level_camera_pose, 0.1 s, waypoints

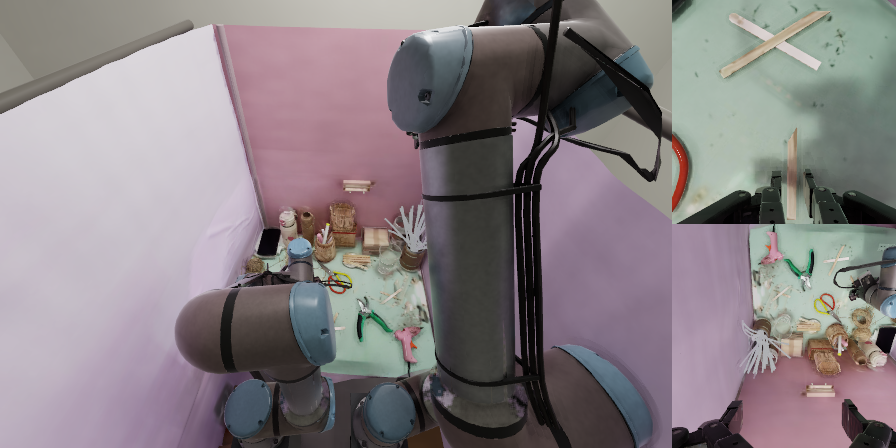R 213 267 493, 3 89 46, -100 1 5, 88. L -105 948 524, 0 100 0, -83 0 -56, 22. Camera 987, 1 71 70, 100 -1 0
R553567373503589546400501505088 L474737381500600500417500444022

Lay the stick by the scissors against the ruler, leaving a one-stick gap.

L474739381500600500417500444022
